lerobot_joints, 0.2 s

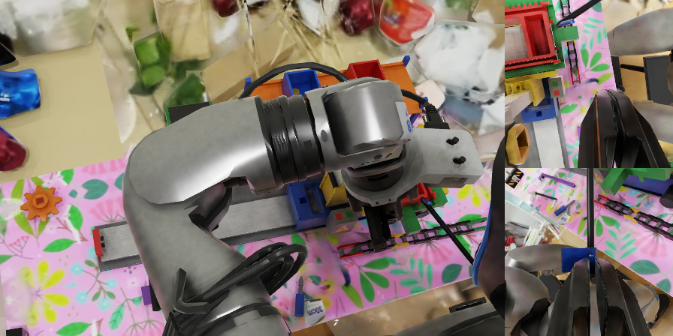R joints -37 -91 121 -8 90 -52 42, 106 -189 104, 37 78 -51, 57 -62 -54, 4. L joints -93 28 -63 -16 -68 82 -24, 178 -55 175, -18 -36 -92, -97 20 12, 0. Camera 20 194 715, 40 -21 -89, -28 -95 10
{"right_j1.pos": -37.2, "right_j2.pos": -91.2, "right_j3.pos": 120.6, "right_j4.pos": -7.9, "right_j5.pos": 89.7, "right_j6.pos": -51.6, "right_j7.pos": 42.5, "right_grip.pos": 5, "left_j1.pos": -93.1, "left_j2.pos": 27.5, "left_j3.pos": -62.6, "left_j4.pos": -16.0, "left_j5.pos": -68.1, "left_j6.pos": 81.6, "left_j7.pos": -23.6, "left_grip.pos": 0}

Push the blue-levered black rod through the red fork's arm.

{"right_j1.pos": -36.2, "right_j2.pos": -90.6, "right_j3.pos": 120.8, "right_j4.pos": -9.5, "right_j5.pos": 95.0, "right_j6.pos": -49.7, "right_j7.pos": 45.5, "right_grip.pos": 0, "left_j1.pos": -99.2, "left_j2.pos": 21.3, "left_j3.pos": -67.2, "left_j4.pos": -9.4, "left_j5.pos": -67.1, "left_j6.pos": 82.4, "left_j7.pos": -24.1, "left_grip.pos": 0}
